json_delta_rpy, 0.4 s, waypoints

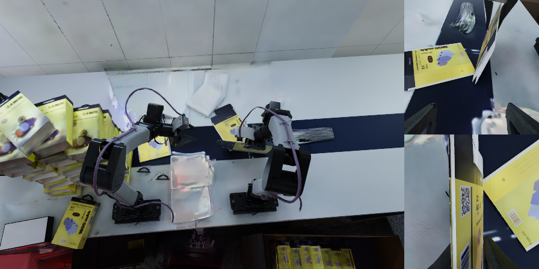R 226 -244 121, 6 36 -93, 98 -20 -1, 18. L 277 -6 164, -2 -93 -38, -99 -2 12, 59. Camera -145 -22 968, 46 -3 -89, -8 -100 -1

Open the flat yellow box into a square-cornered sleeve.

{"right": {"position": {"x": 0.1, "y": 0.0, "z": 0.6}, "rotation": {"roll": 0.0, "pitch": -0.2, "yaw": 0.0}}, "left": {"position": {"x": 15.1, "y": 2.0, "z": 34.2}, "rotation": {"roll": -8.1, "pitch": -6.4, "yaw": -4.1}, "grip": 0.67}}
